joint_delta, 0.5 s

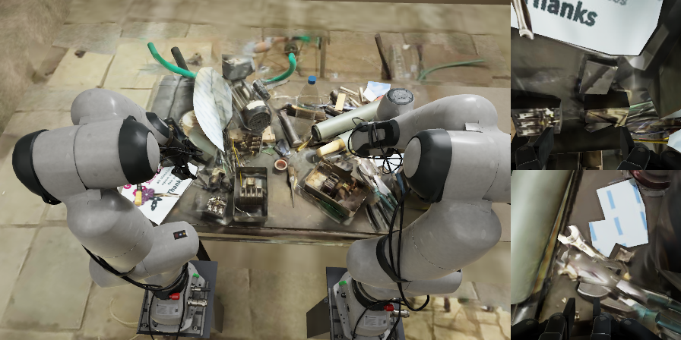R joints -5 1 -2 -148 -12 155 45, 474 -371 125, 12 -10 -99, -66 -75 0, 22. L joints 23 -2 -13 -151 -41 133 -41, 382 278 112, -5 -49 -87, 99 -12 1, 72. Camera -197 24 1115, 50 3 -86, 5 -100 -1

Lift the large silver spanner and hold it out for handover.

R498499500503515487150500 L430468413495525571339499
